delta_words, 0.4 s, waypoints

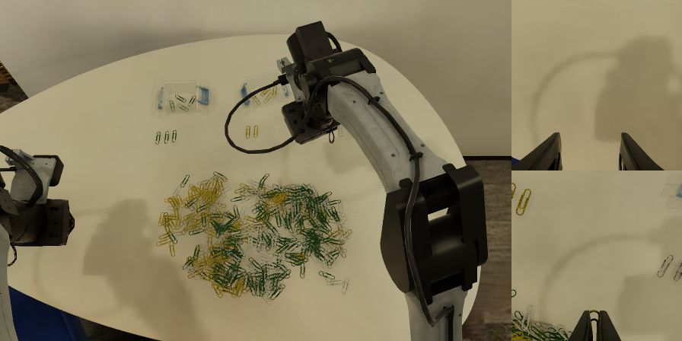R 64 757 455, -9 96 26, 91 -2 41, 6. L -349 723 268, 1 94 33, 100 0 -2, 39. Camera 853, -4 90 44, 100 4 0

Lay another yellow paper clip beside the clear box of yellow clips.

R left 62 down 23 away 47 tipnear 1 cw 13 tipleft 6 close 2 L right 0 tipaway 0 open 1
